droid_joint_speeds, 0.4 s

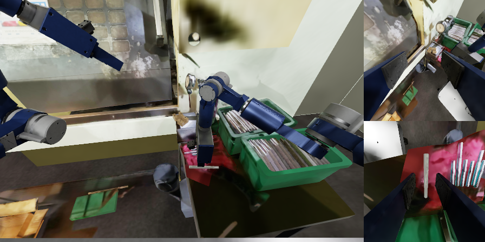R joints -18 95 30 -61 58 107 -32, 480 -75 65, -1 0 -100, 100 -3 -1, 35. L joints -165 -95 105 -106 -43 127 -15, 558 198 424, 53 -47 -71, -67 -74 0, 59. Torso joints 403. Base. Head 0 41. Camera 115 -3 588, 75 0 -66, 0 -100 0

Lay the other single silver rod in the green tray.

[-0.02, 0.00, -0.01, -0.02, -0.01, -0.04, 0.01, 0.60, 0.00, 0.00, 0.00, 0.00, 0.00, 0.00, 0.00, 0.33, 0.000, 0.000, 0.000, 0.000, 0.00, 0.00]
